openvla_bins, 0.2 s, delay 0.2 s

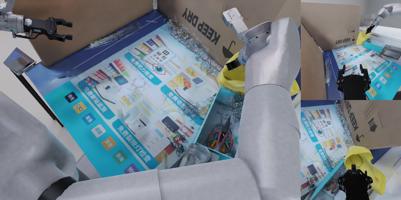R 298 -120 742, 14 3 99, 93 -35 -12, 0. L -294 -249 763, 92 2 39, 20 84 -51, 60. Camera 806, 0 -53 -85

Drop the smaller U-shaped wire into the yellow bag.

151 127 134 143 133 147 0 128 128 128 128 128 128 220
